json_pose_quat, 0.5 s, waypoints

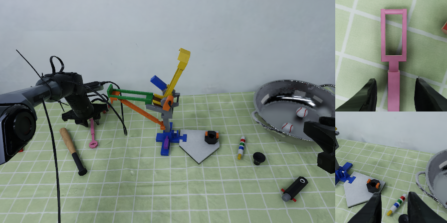R 234 -218 277, 87 27 -42, 30 -96 0, 20. L 514 315 19, 25 8 -97, 28 -96 0, 32. Camera 13 14 547, 71 4 -70, 0 -100 -7
{"right": {"position": [0.234, -0.218, 0.277], "rotation": [0.082, -0.833, -0.126, -0.533], "gripper": 0.020}, "left": {"position": [0.514, 0.315, 0.019], "rotation": [0.020, -0.982, -0.138, -0.130], "gripper": 0.032}}

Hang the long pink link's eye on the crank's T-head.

{"right": {"rotation": [0.082, -0.833, -0.126, -0.532], "gripper": 0.021}, "left": {"position": [0.513, 0.315, 0.018], "rotation": [0.020, -0.982, -0.138, -0.129], "gripper": 0.000}}
